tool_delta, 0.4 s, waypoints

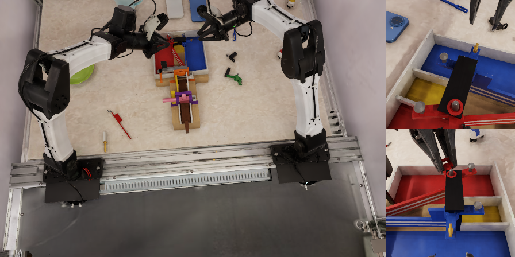R 28 806 585, -86 48 -16, -12 13 99, 24. L -106 818 562, 74 58 33, 48 -12 -87, 17. Camera 912, 0 96 28, 100 0 0

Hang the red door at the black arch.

R500500500500500500501 L499499499499501499485
